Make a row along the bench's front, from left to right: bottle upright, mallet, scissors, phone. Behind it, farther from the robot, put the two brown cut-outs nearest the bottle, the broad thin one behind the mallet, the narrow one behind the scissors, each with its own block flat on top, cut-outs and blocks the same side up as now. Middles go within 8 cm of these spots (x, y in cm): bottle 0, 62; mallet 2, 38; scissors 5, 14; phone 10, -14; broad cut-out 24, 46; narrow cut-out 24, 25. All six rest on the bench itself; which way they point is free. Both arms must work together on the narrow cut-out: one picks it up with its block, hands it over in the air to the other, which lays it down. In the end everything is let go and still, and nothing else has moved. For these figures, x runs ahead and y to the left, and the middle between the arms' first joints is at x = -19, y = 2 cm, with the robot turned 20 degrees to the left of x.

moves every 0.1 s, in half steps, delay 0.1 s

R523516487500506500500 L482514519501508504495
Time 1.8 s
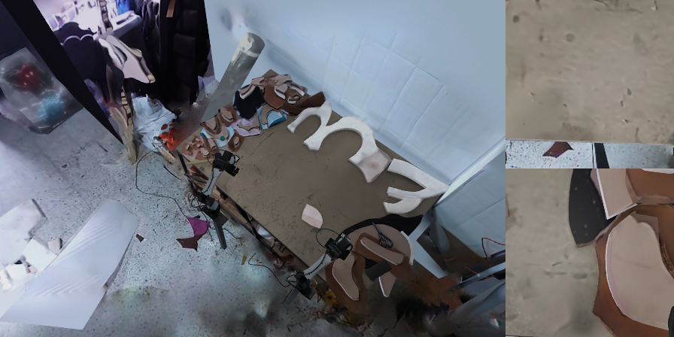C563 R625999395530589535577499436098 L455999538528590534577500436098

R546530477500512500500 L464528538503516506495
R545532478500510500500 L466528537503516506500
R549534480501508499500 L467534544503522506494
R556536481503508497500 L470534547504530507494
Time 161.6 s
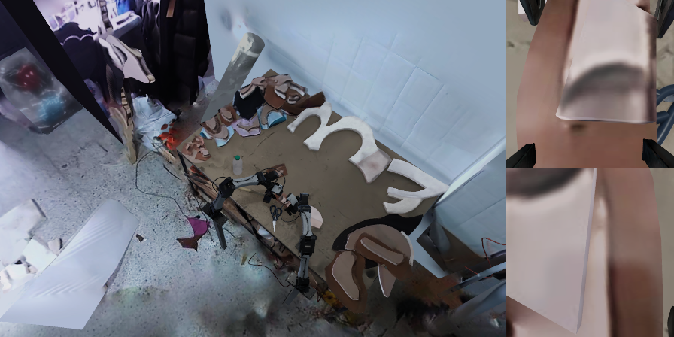C563 R555999484452575545569500573098 L538999498556575466445503416058

R504488502
R504490499499500499495
R503490500500500500495
R504492502500500500492
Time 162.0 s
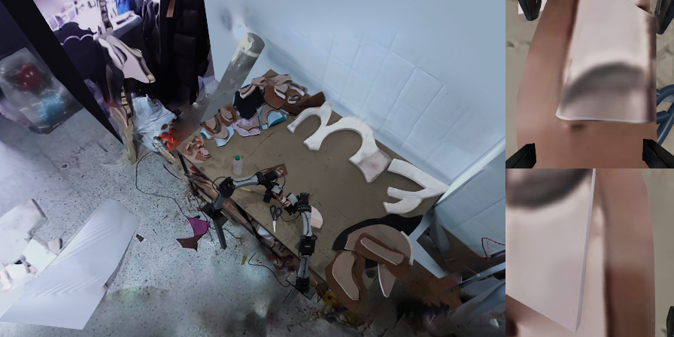C563 R555999484452575545569500573095 L538999498556575466445503416058

R503494500500500500492
R503494500500500500492
R503494500500500500492
R503494500500500500492
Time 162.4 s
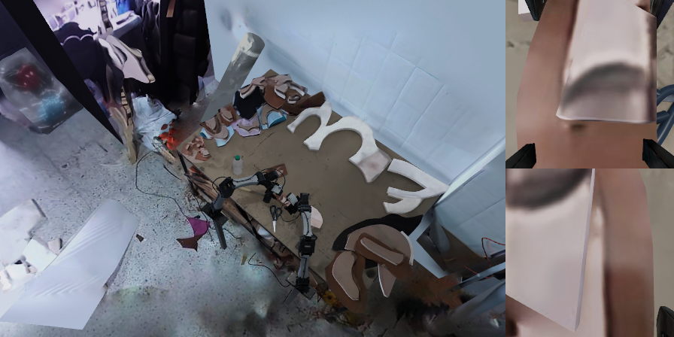C563 R555999484452575545569500573084 L538999498556575466445503416058

R503494500500500500492
R503494500500500500492
R503494500500500500492
R504496502500500500492
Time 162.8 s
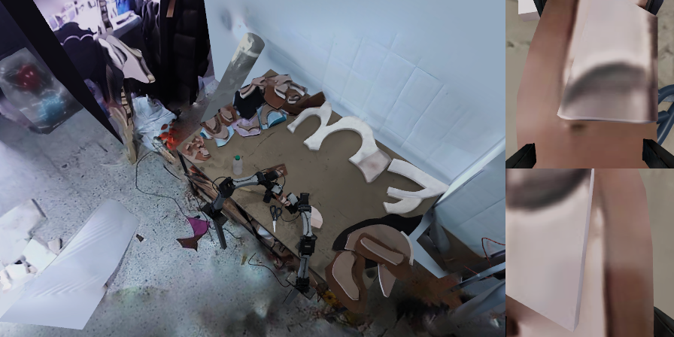C563 R555999484452575545569500573070 L538999498556575466445503416058

R503500500500500500492
R501500501500500500492
R500500503500498500492
R501502501500498500492
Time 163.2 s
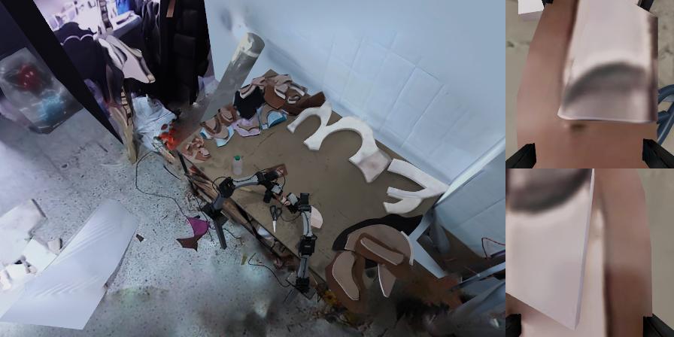C563 R555999484452576545569500573060 L538999498556575466445503416058

R503502503500500500492
R500502503500500500492
R500502503500500500495
R501502504501500499495
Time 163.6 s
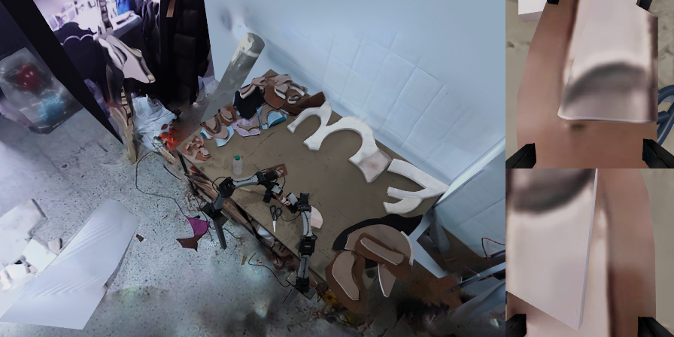C563 R555999483452576544569501573056 L538999498556575466445503416058

R501502504501500499506
R501502504
R504502504
R504502504
R504502504
R501502504
R501502504
R501502504
R503502503
R504502504
R501502504
R501502504
R501502504
R501502504
R501502504
R501502504 L500500500500500500534
R503502503 L500500500500500500534
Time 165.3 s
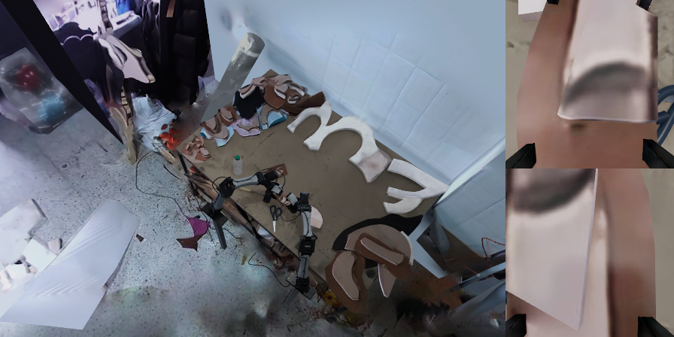C563 R555999483452576544569501573056 L538999498556575466445503416065

L500500500500500500520
hold
hold
hold
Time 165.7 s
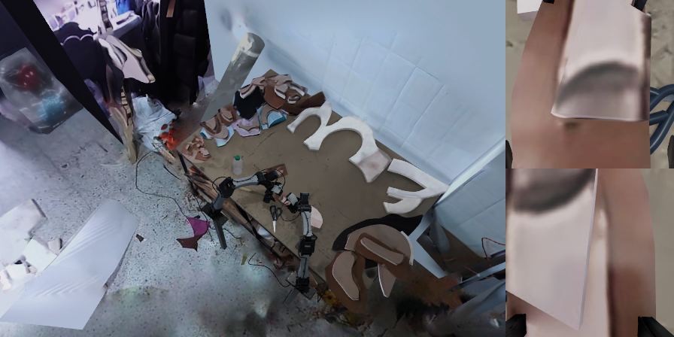C563 R556999484453576545569500572056 L538999498556575466445503416091

L484480515
L465460529
L465458527
L456438538500496494500
L451418539502496490500
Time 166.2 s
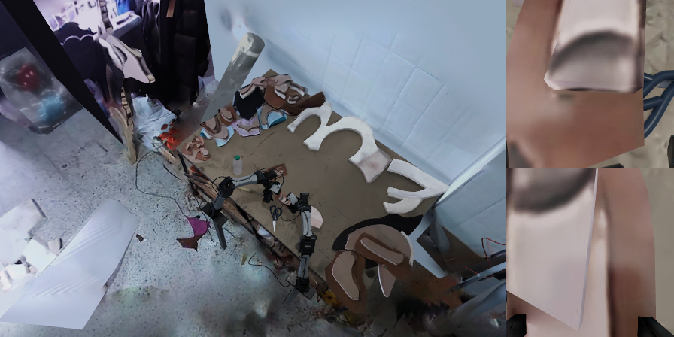C563 R556999484453576545569500572056 L533999500553577465445500416091

L456418532501498489500
R505512523500510503500 L447420534499494487500
R512526549500522503500 L440426533499490487500
R514528554500524503500 L444436527498490489500
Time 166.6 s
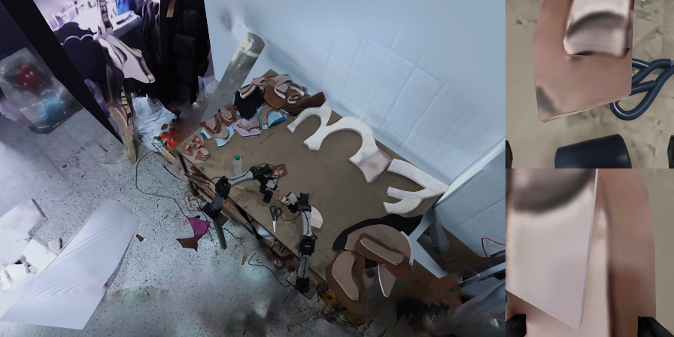C563 R556999485453576546570500571056 L526999506556576467448501415091

R520534566501532501500 L439444525498488489500
R525530572503536500500 L438452524496488490500
R526522576504538499500 L439460523496488493500
R525534575506536497500 L441458524496488493500
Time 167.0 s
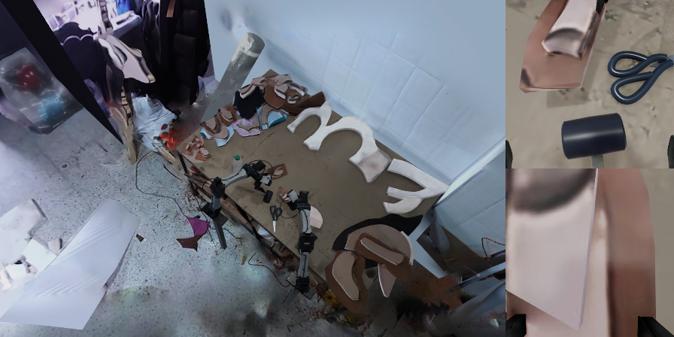C563 R558999494459576550579502562056 L517999511561573470454502411091

R524548568504536499500 L444456521496488490500
R519546556504530499500 L451464515498490491500
R518554549504526499500 L469472507497494494500
R516552545506522497500 L486478499497498494500
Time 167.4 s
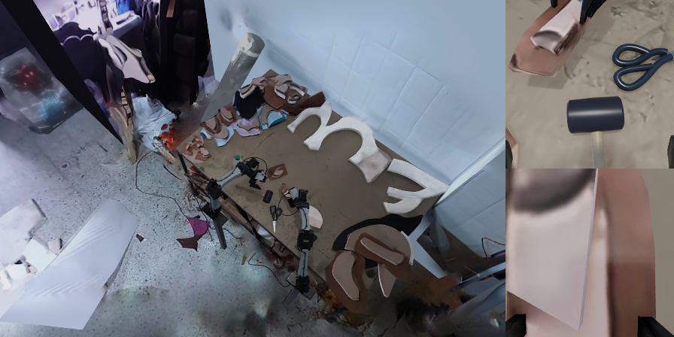C563 R561999502467577555587502549056 L510999515565571474460503408091

R514538539509518498500 L493484498
R509540530506514497500 L494486500
R506538522506512497500 L493486501
R504534516503508497500 L493486501
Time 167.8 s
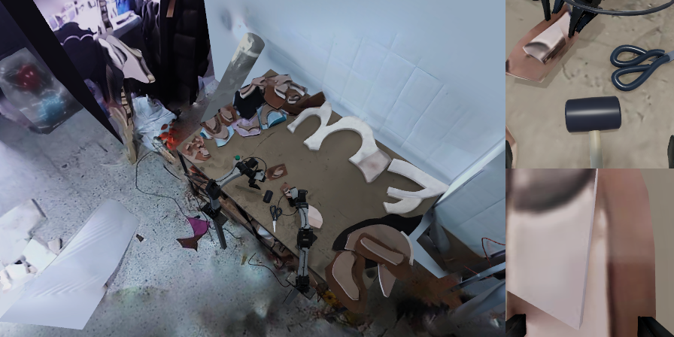C563 R563999506471576559590501543056 L509999514565571473460502408091

R501538510501506499500 L493486501
R501534507 L494486503
R500530506 L494486503
R501522504 L496488501
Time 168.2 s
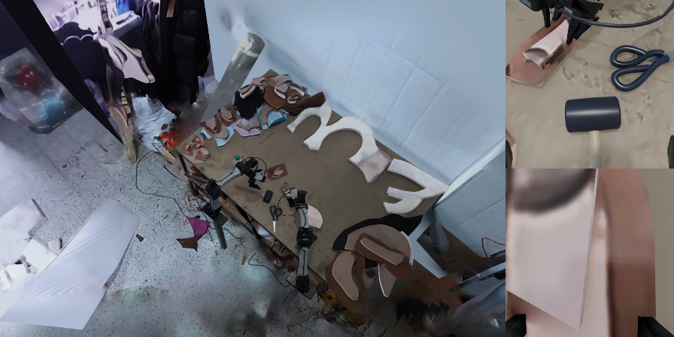C563 R563999507472575560591501542056 L509999514565571473460502408091

R501522504 L494488500
R501526501 L494488500
R500530500 L494488500
R500534500 L496488501
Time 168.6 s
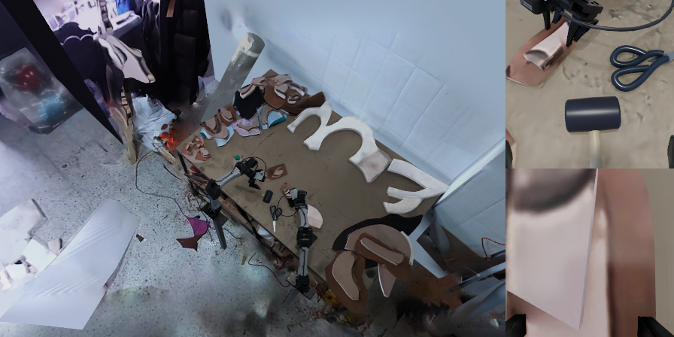C563 R564999508472575560591501542056 L509999514565571473460502408091

R501528501 L496488501
R500522500 L497490500
R501520499 L497492500
R500520497 L497492500
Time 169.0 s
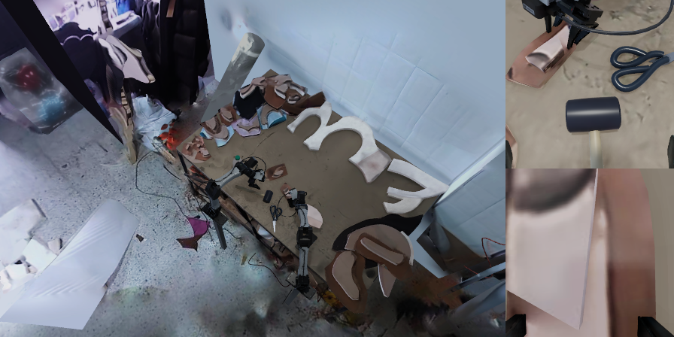C563 R564999508472574561591500542056 L509999515566570473460502408091

R500520497 L497492500
R500520497 L497492500
R500520497 L497492500
R500520497 L497492500
R500520497 L497494500
R500520497 L500496500
R502520496
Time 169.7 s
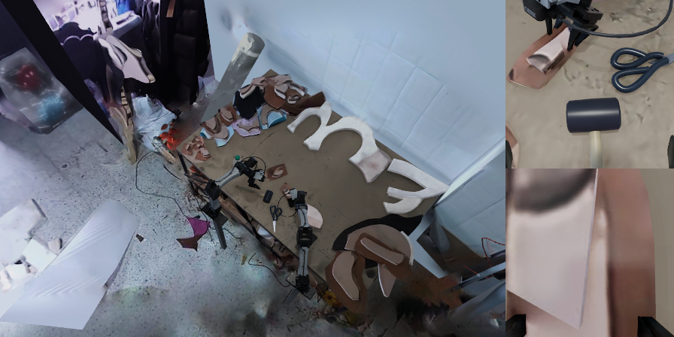C563 R564999508472574561591500541056 L508999515567570473461503408091

R500518494
R500518494
R500518494
R500518494496502498534
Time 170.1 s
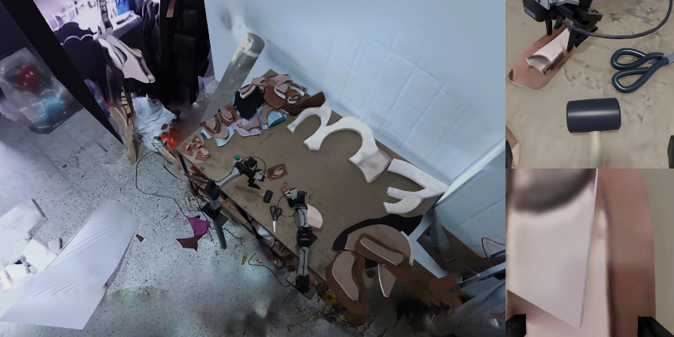C563 R564999509473574562591500541056 L508999514567570473461503408091

R500518494496502498534
R499516493496500498521
R499518490493500498500
R499518490493500498500
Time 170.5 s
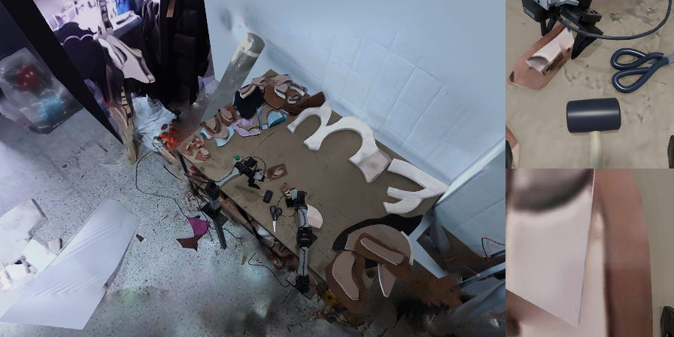C563 R564999509473573563592499540090 L508999514567570473461503408091

R498518489493500498500
R498484489497500500500
R498454489
R501418483501500501500
R503382476504498502500
R512346459508498503500
R511354471511498503500
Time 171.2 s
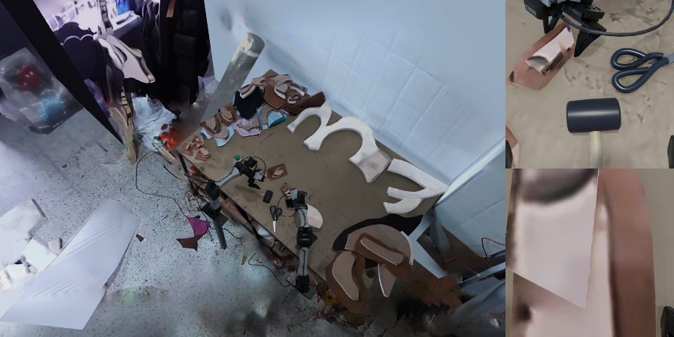C563 R564999506473575561592501539090 L508999514567570473461503408091

R516344461514498503500
R516386470511498503500
R519424464506498503500
R517444471506498503500
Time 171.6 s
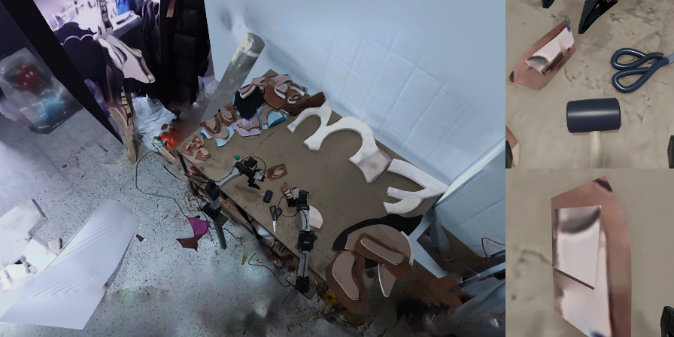C563 R564999503472572564592500540090 L508999514567570473461503408091

R511452474507496502500
R506446483508496500500
R504432496514496501500
R506426503516496499500
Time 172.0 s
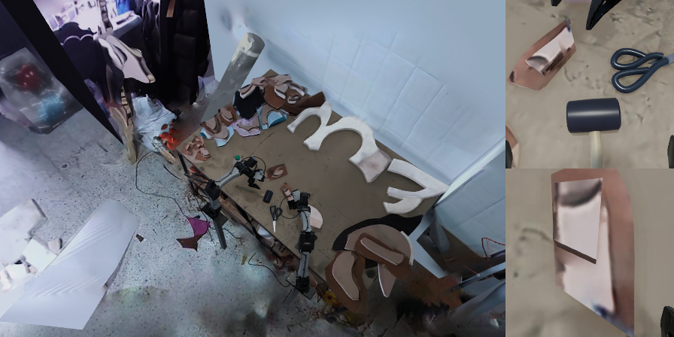C563 R566999499472574561592503539090 L508999514567570473461503408091

R506426503516496499500
R506428503514496501500
R506430503514496501500
R506428503514498501500
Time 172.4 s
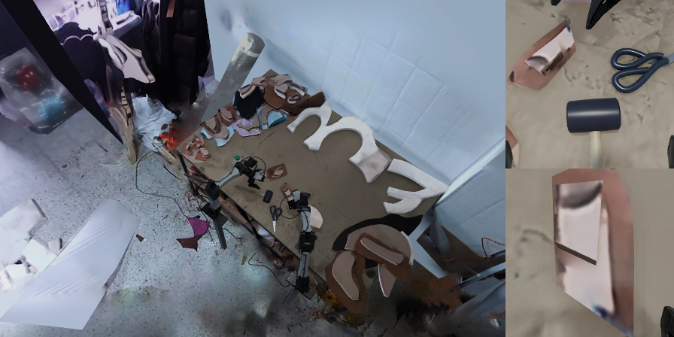C563 R566999499472574561592503539090 L508999514567570473461503408091

R506430503514498501500
R506428503514498501500
R506430503514498501500
R506430503516498499500
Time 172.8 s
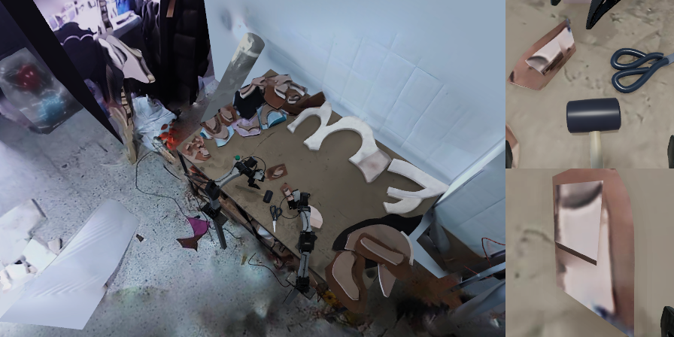C563 R566999499472574561592503539090 L508999514567570473461503408091

R506430503514498501500
R506430503514498501500
R506430503514498501500
R500500500500500500500
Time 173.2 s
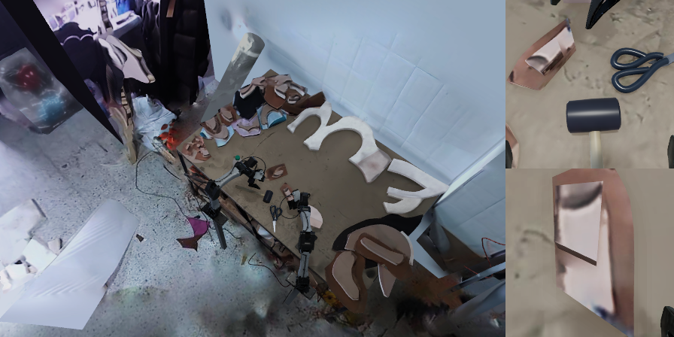C563 R566999499472574561592503539090 L508999515567570473461503408091

hold
hold
hold
hold
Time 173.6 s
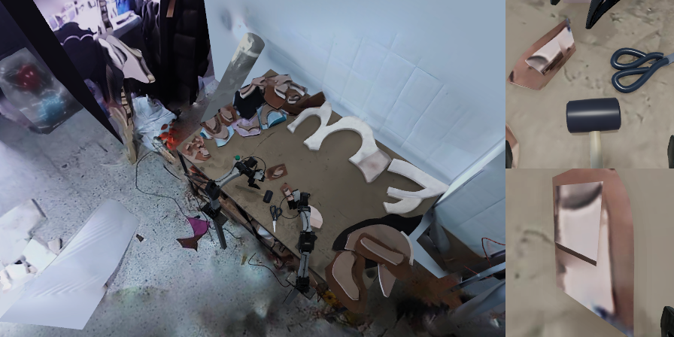C563 R566999499472574561592503539090 L508999515567570473461503408091

done
